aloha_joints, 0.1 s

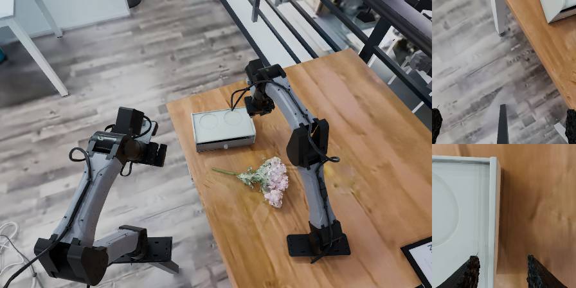R joints 20 140 140 -80 1 10, 475 -126 120, 16 4 -99, 17 -99 -1, 38. L joints -11 68 70 -68 1 0, 256 245 220, 39 -9 -91, -22 -98 1, 94. Camera -143 29 952, 51 0 -86, -2 -100 -2
[-0.199, 1.180, 1.214, -1.186, 0.013, 0.008, 1.00, 0.350, 2.435, 2.435, -1.403, 0.023, 0.173, 0.40]

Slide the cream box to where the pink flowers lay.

[-0.199, 1.180, 1.214, -1.186, 0.013, 0.008, 1.00, 0.371, 2.450, 2.475, -1.397, 0.037, 0.221, 0.41]
